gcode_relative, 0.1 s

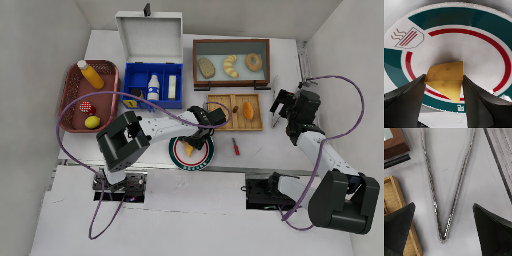R 335 -370 102, 78 -26 -57, -31 -95 0, 85. L 172 30 35, 13 5 -99, -42 -90 -10, 49. Camera -26 25 839, 31 0 -95, 5 -100 2

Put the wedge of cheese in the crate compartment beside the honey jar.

T1 G91 G1 X0.0 Y0.0 Z0.0 A0.0 B0.0 C0.0 S86.4
T2 G91 G1 X-2.7 Y6.8 Z16.3 A1.4 B0.9 C-0.7 S43.9
